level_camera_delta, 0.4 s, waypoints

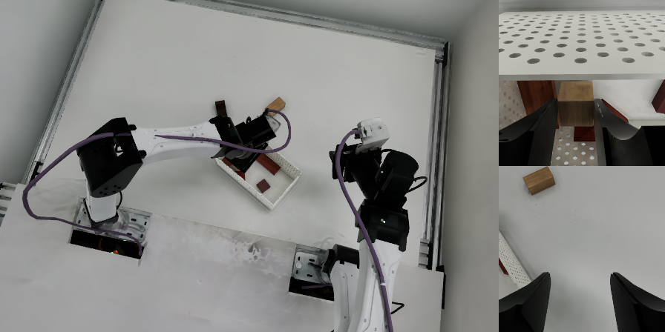R 227 794 256, -22 48 85, 97 1 24, 52. L -18 961 281, 19 95 23, 76 0 -65, 28. Camera 998, 0 96 27, 100 0 0

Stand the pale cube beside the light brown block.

R500500500500500500500 L499456499500500500484
